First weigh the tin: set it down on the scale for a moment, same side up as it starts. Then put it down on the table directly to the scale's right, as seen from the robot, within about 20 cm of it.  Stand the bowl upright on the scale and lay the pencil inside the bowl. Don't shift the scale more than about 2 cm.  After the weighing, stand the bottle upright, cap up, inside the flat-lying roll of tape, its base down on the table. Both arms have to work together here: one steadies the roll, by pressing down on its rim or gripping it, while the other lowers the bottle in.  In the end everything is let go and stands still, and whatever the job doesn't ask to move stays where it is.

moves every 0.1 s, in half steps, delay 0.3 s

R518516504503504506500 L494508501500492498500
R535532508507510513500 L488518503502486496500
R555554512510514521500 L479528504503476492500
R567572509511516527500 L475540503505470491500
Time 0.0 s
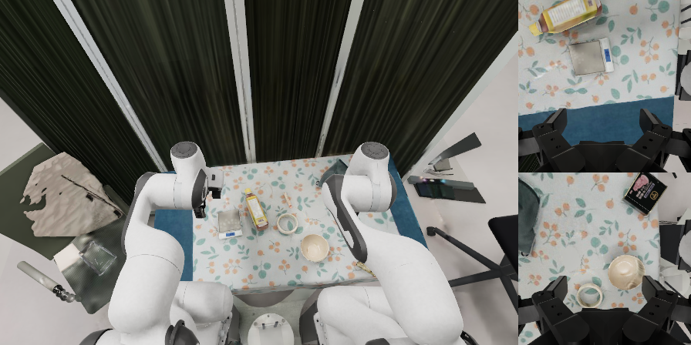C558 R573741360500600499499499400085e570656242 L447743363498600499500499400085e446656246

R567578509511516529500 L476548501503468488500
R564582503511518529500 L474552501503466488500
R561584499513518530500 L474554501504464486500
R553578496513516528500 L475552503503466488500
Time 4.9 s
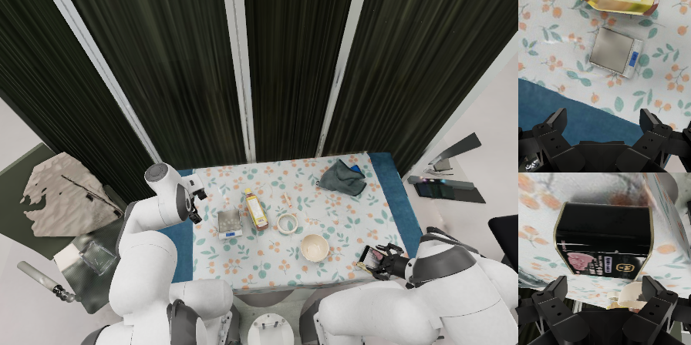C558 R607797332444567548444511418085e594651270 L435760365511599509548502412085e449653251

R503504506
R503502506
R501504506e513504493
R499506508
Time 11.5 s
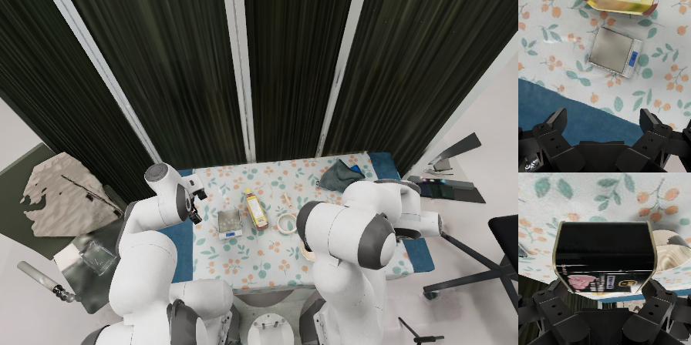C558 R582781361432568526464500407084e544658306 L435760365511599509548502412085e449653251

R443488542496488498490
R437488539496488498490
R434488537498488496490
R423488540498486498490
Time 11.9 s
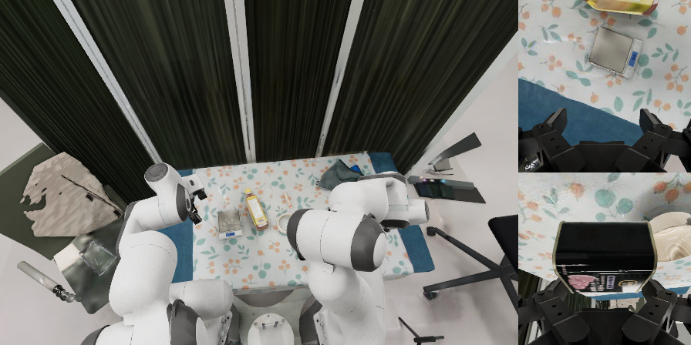C558 R572779367430568522471501404084e539659303 L435760365511599509548502412085e449653251

R438490531498490496490
R432492529498488496490
R429492526498488496490
R419492527498488498490
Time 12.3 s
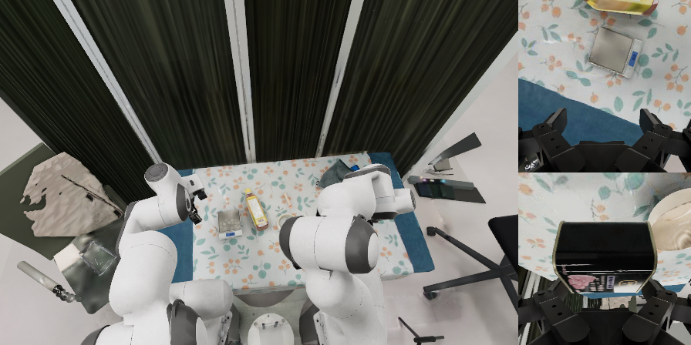C558 R562778372429569516478500402084e535660301 L435760365511599509548502412085e449653251

R433494523498490498490
R430494518498490496490
R426496516500490496490
R416496515500488496490
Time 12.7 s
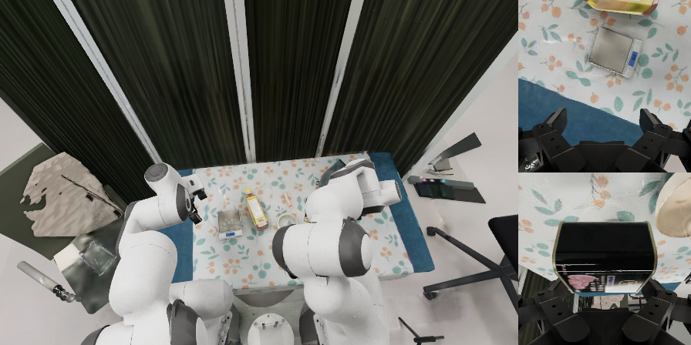C558 R550777375428569511485500401084e531661297 L435760365511599509548502412085e449653251

R434498513500490496490
R430500510500490496490
R428500510500492496490
R417500509500490496490
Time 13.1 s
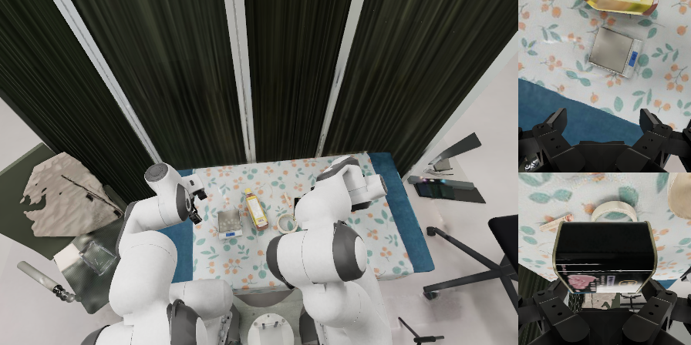C558 R538776376427568506492500400084e528662294 L435760365511599509548502412085e449653251

R433500509501492494490
R428500510501492494490
R426502512501492492490e494500477
R418502513503492494490e496498477
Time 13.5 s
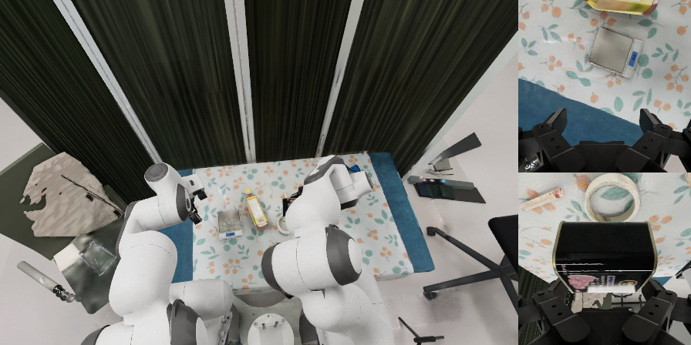C558 R527776375426568500499499400084e525663291 L435760365511599509548502412085e449653251

R434502513503494494490
R428500514502494496490
R424498514502492496490
R414498515502492496490
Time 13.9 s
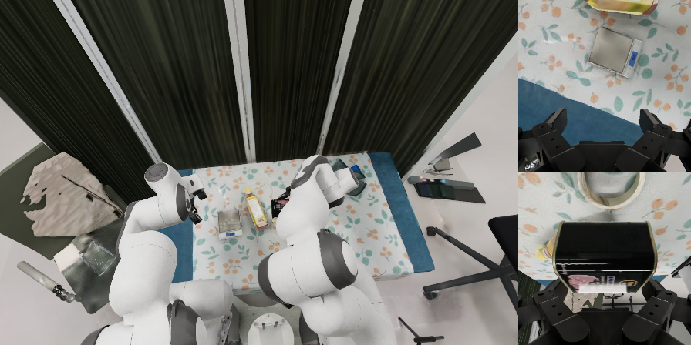C558 R515777374427568495506499400084e523664287 L435760365511599509548502412085e449653251

R430498516502494496490
R426498516504494496490
R422498517504494496490e504496496
R412496516504492496490e502498498
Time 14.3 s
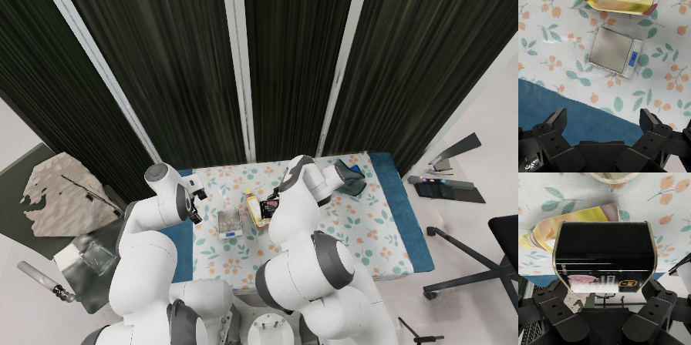C558 R504777373428568490512498401084e522665286 L435760365511599509548502412085e449653251

R426494516504494496490
R420492517504494496490
R417490519504494498490
R407492520504492498490
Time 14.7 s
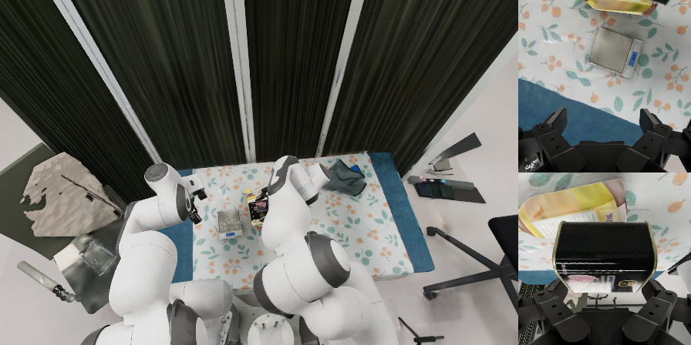C558 R493778373429569485519498402084e520666285 L435760365511599509548502412085e449653251

R425492520504494498490
R423494524504494496490e494506513
R421496525504494496490e492508515
R411496526506492499490
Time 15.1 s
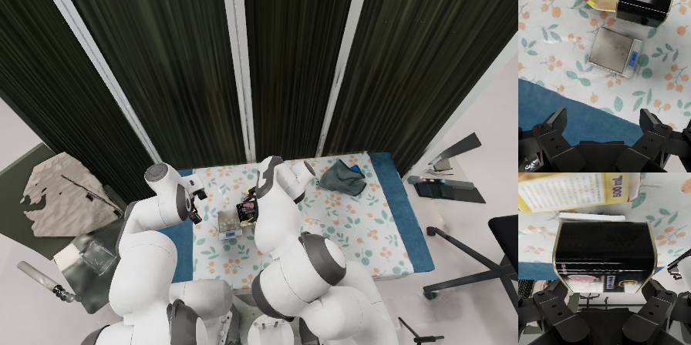C558 R480778371430569481525498403084e519667284 L435760365511599509548502412085e449653251

R427492526506494499490
R428510528506494499490
R428526530506496499490
R440530530506498499490
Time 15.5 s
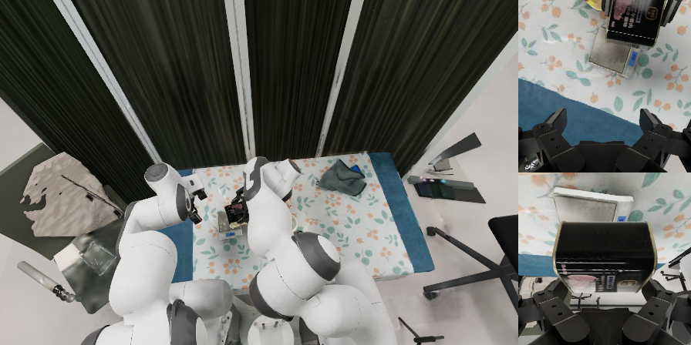C558 R469779370432569476531498405084e517669286 L435760365511599509548502412085e449653251

R456542529506500497490
R473546529506502497490e477530528
R483540530506502499490e485524528
R486534533508502501490
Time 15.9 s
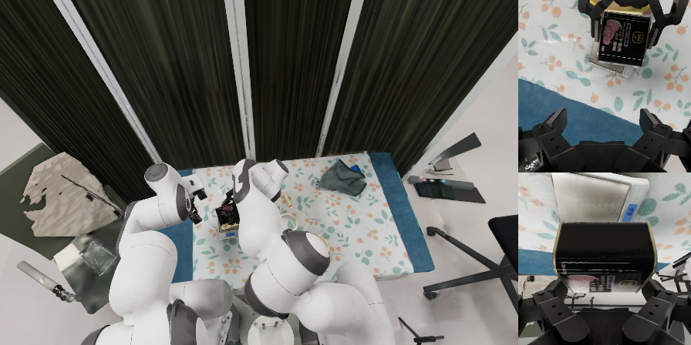C558 R460783370433569473535498406084e513673288 L435760365511599509548502412085e449653251

R488524533508502503490
R486516533510502503490
R487510531510502503490
R485506528510500503490
